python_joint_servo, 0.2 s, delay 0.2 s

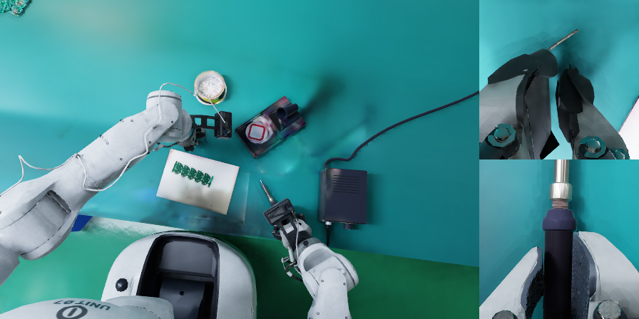R joints -117 -60 104 -109 -68 -38 30, 303 -298 19, 55 44 -71, 62 -79 0, 14. L joints 28 -103 -32 -30 67 -42 -58, 480 -43 11, 6 -16 -98, -99 -14 -4, 0. Camera 275 -190 945, 17 2 -99, 12 -99 0
right.servo_j([-2.048, -1.040, 1.819, -1.903, -1.184, -0.665, 0.523])
right.gripper.move(0.014)
left.servo_j([0.492, -1.802, -0.551, -0.519, 1.170, -0.728, -1.007])
left.gripper.move(0.000)

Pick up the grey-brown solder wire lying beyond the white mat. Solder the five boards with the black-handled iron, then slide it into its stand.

right.gripper.move(0.008)
left.servo_j([0.518, -1.762, -0.531, -0.602, 1.025, -0.560, -1.106])
